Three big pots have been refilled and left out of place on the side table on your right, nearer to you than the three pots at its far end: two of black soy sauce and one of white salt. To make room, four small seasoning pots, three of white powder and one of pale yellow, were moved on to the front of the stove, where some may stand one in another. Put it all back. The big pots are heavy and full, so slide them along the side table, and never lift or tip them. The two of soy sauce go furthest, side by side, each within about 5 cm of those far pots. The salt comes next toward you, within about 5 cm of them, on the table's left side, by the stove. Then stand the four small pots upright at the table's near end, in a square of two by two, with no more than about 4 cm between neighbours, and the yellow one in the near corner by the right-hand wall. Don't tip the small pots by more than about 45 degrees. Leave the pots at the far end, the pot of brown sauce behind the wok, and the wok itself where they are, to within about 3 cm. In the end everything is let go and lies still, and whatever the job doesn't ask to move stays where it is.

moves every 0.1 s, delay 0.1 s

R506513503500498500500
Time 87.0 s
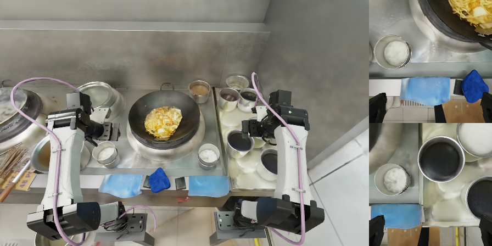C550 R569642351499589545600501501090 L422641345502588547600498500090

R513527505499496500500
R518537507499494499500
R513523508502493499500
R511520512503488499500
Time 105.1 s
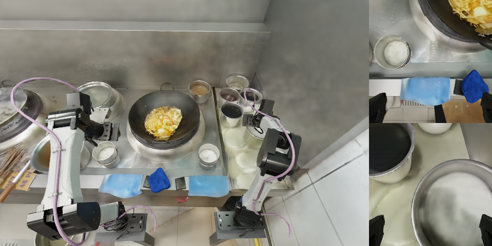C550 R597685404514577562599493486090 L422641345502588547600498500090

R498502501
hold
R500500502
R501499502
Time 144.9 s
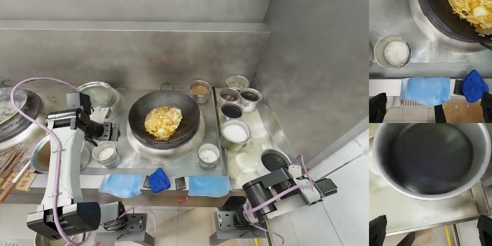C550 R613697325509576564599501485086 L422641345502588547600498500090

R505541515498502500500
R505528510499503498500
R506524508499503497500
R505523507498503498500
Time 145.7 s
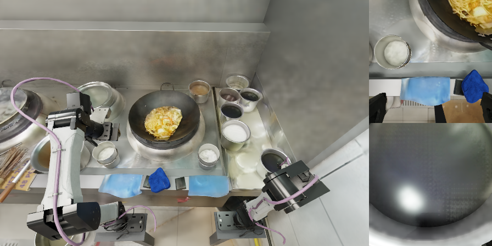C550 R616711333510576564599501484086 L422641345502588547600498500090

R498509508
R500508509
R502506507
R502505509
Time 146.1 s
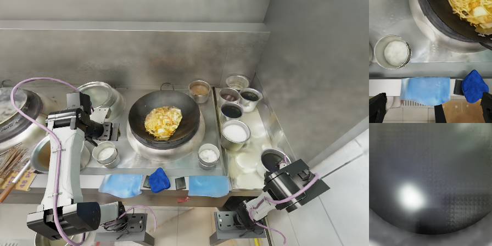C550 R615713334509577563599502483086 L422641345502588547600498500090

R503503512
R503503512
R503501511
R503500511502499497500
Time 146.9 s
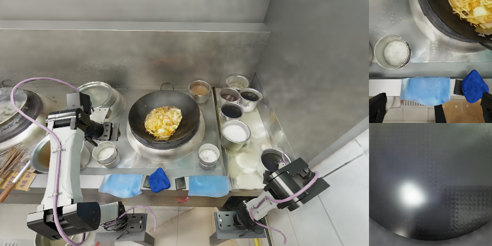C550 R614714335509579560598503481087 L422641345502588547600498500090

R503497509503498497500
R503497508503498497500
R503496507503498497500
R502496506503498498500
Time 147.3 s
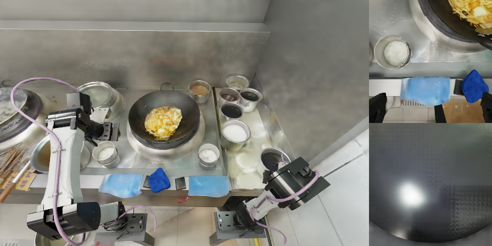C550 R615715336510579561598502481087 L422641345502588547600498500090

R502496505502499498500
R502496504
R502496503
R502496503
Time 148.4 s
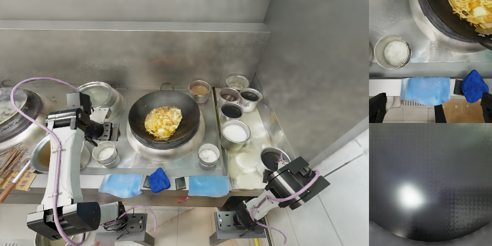C550 R615714337510578561598501482087 L422641345502588547600498500090

R501498501
R501498501
R501498500
R501498501
R501498501
R501498501
R501498500
R501498500
hold
R500498505501499500500
R500498508
R500498513501498500500
R501499516
R501500518500497500500
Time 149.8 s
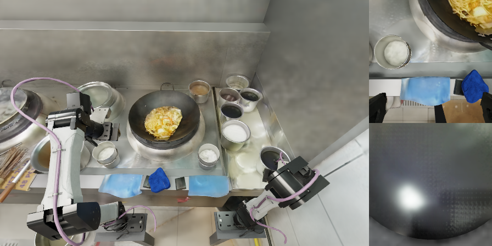C550 R615714339510577563598501483087 L422641345502588547600498500090

R501502517
R501504517
R501506517498499502500
R501508518497499502500
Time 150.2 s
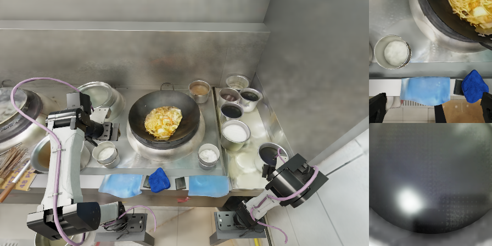C550 R615712345509576565599500486087 L422641345502588547600498500090

R501508519497500502500
R500509521496500502500
R500510521496501502500
R501511522496501502500
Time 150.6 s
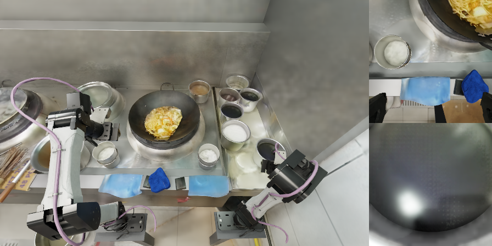C550 R615711352507575566599499489087 L422641345502588547600498500090

R502512521496500503500
R503512520495501503500
R503513520495501503500
R502513520494502502500
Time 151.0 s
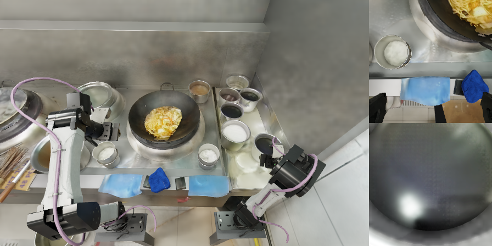C550 R615711360505574567600500493087 L422641345502588547600498500090

R502514519494503502500
R502514519494504502500
R503514519494504502500
R503514519494504502500
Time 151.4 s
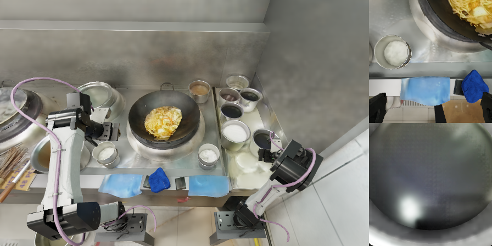C550 R615710369504574567600500495087 L422641345502588547600498500090

R504515520494504502500
R504515519493504502500
R505515519493504502500
R506516519493503501500
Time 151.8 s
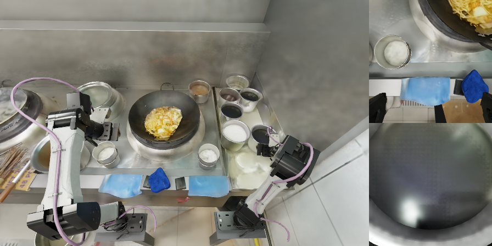C550 R615710377502573568600500496087 L422641345502588547600498500090

R506516518493503501500
R506517518493503501500
R506517518493503501500
R506518518493504501500
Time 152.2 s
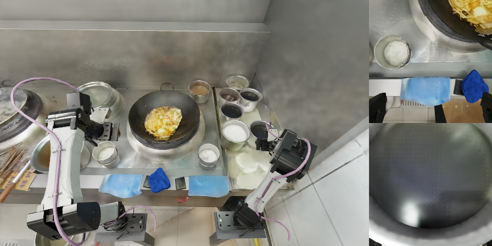C550 R615709385501573568600500498087 L422641345502588547600498500090

R505518518493504501500
R505518518493504501500
R505518518492505500500
R505519518492505500500
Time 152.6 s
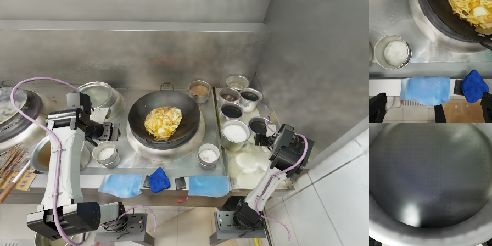C550 R615709393499573569600501500087 L422641345502588547600498500090

R505519518492506500500
R506520518492506500500
R506520518492506500500
R507520518492506500500
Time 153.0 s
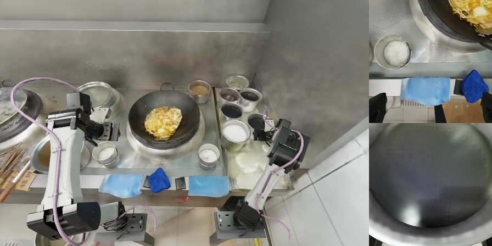C550 R615709401499573569600501501087 L422641345502588547600498500090

R507520518492506500500
R508520517492506500500
R508520517492506499500
R509521517492507499500
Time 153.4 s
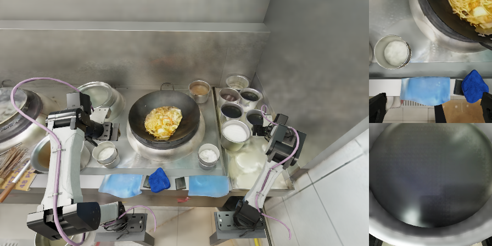C550 R615708410498573568600502501087 L422641345502588547600498500090

R509521518493507499500
R509521510493507499500
R509522508492507499500
R509522506492507499500
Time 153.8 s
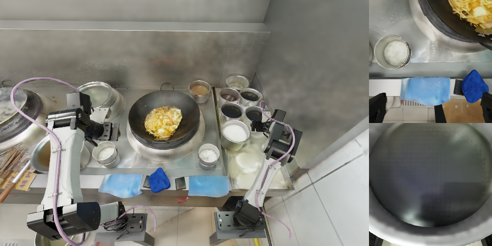C550 R616708417498573569600502501087 L422641345502588547600498500090

R510522508492507499500
R509523504493507498500
R509523502492507498500
R510523500492507498500
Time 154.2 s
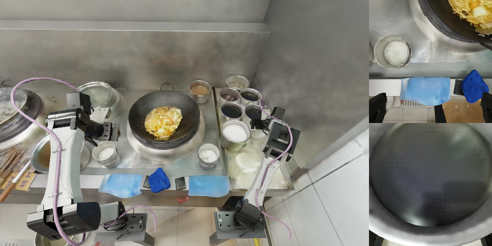C550 R616708421497573569600503501087 L422641345502588547600498500090

R510523502492507498500
R510524503493507498500
R510524503493507497500
R510524501493507497500
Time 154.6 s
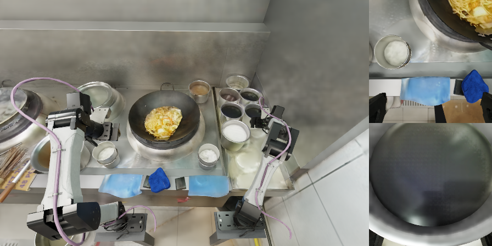C550 R616707423497573568600503501087 L422641345502588547600498500090

R510524499492507497500
R509525496492507498500
R509525495492507498500
R509525494492507498500
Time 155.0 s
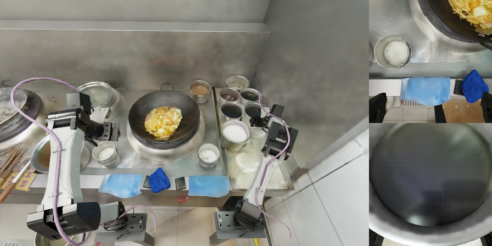C550 R616707425497573568600503501087 L422641345502588547600498500090

R509525494492506498500
R509525493493506498500
R509524491492506497500
R509524491493506498500
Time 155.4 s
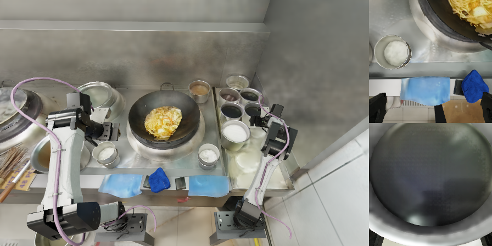C550 R616708426497573568600503501087 L422641345502588547600498500090

R509524490493506498500
R509524490492506498500
R508522490493506498500
R508517490493505498500
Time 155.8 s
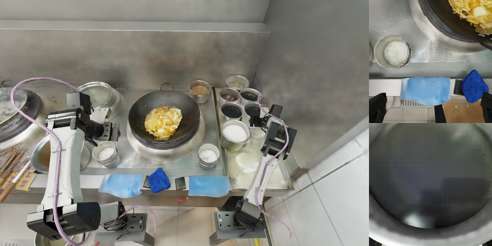C550 R616710426498574568600502500087 L422641345502588547600498500090

R507510489495504499500
R506505489496503500500
R504505490496502501500
R502504491496501501500
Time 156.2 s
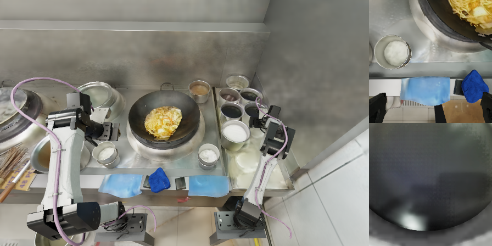C550 R617713426501575566600500498087 L422641345502588547600498500090

R501503493497501501500
R499502494
R497501496
R496500497
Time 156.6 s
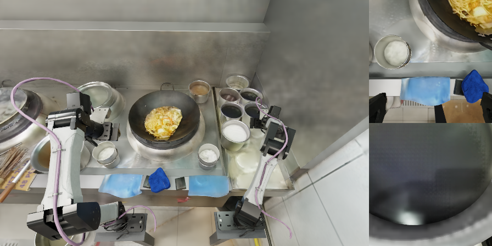C550 R618714424504577564600499495087 L422641345502588547600498500090

R496499499
R497497500
R498496501
R498496501
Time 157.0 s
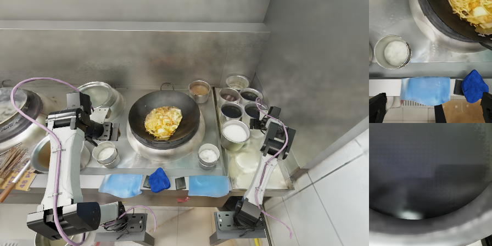C550 R618715423503578563600500495087 L422641345502588547600498500090

R499495502
R499495502
R500495502
R500495502
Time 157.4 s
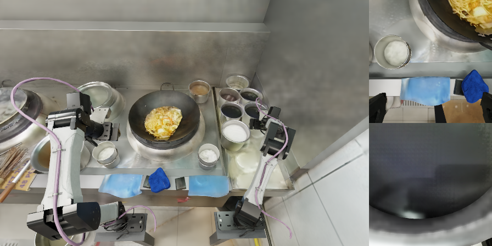C550 R617715423502578563600501496087 L422641345502588547600498500090

R501495501
R500490492
R499485482
R499474478
R502464483503500498500
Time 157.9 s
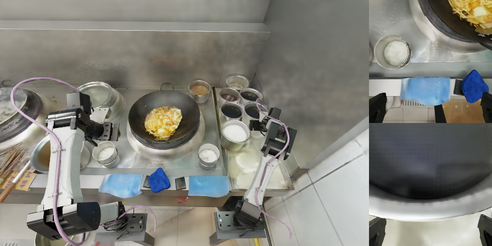C550 R616714419501579561600502495087 L422641345502588547600498500090

R503459487504499497500
R500462486502498498500
R496464481
R494464477
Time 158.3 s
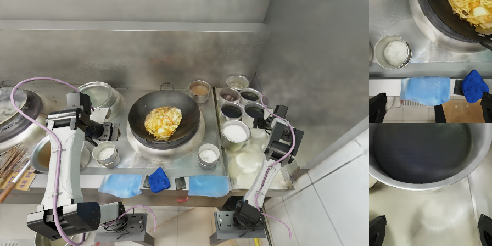C550 R617701415503576565600501495087 L422641345502588547600498500090

R487459470498501500500
R481454466498503500500
R472464467498507501500
R468476472498511500500
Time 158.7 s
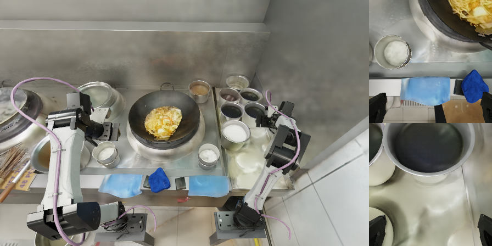C550 R614686406504576565600501494087 L422641345502588547600498500090

R466491475497513501500
R463503479497515501500
R466504481498517500500
R468502482500519499500
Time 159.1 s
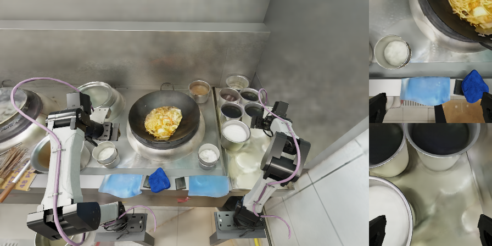C550 R602681396508578562599502484087 L422641345502588547600498500090

R483498491501515498500
R484497492502515497500
R482499490502516497500
R473503483501518497500
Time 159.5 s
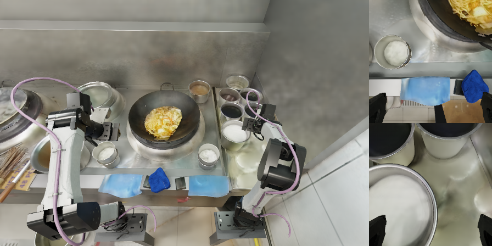C550 R592681391515578560596503473087 L422641345502588547600498500090

R479500490502513498500
R481500491502514497500
R481503489502515497500
R473507483501516497500
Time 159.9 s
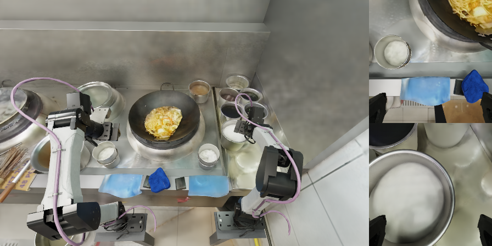C550 R583682387521579558593503463087 L422641345502588547600498500090

R479504488501512498500
R482503488501513497500
R481505485501513497500
R474510481499512497500
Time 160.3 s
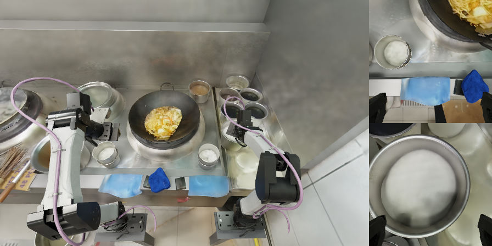C550 R573683383525578557589504455087 L422641345502588547600498500090

R479509484499510497500
R487506486499509497500
R491506487500508496500
R490506487499506496500
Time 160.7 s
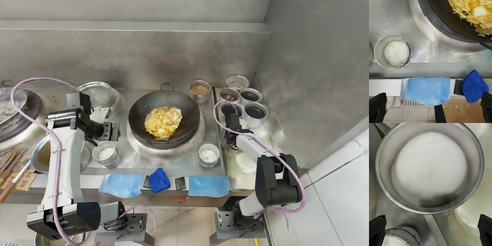C550 R565686379527578556587504451087 L422641345502588547600498500090

R489505489499505496500
R494504491500505496500
R497504492500505496500
R498503492499504495500
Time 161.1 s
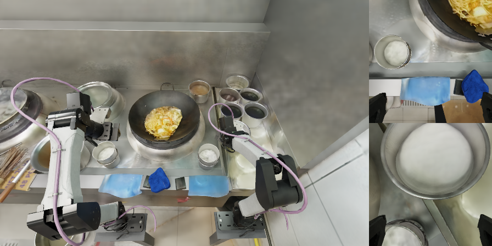C550 R560687376528579555586505449087 L422641345502588547600498500090

R497502494499503495500
R497502494499503495500
R497503494499503495500
R500502495499503495500
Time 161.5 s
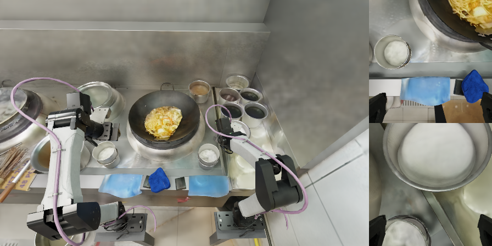C550 R557687375529579555586505449087 L422641345502588547600498500090

R503502496499503495500
R505502496499503495500
R506502497499502495500
R505502497499502495500
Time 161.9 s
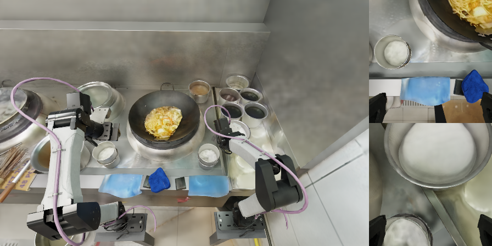C550 R556687374529579555585505448087 L422641345502588547600498500090

R505502497499502495500
R504502498499501496500
R503502498499501497500
R502502499
